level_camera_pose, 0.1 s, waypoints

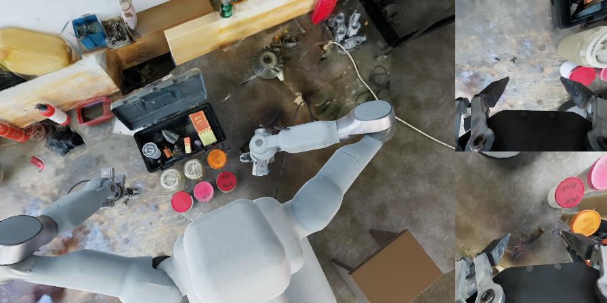R 128 1230 210, 0 100 -1, -100 0 1, 101. L -434 1239 60, 0 100 0, 99 0 16, 100. Camera 1476, 0 98 20, 100 0 0
R532807303500600499400500501101 L392810265500600500599500516100

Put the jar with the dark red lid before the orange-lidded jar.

R538805305500600500400500501101 L391810265500600500599500517101
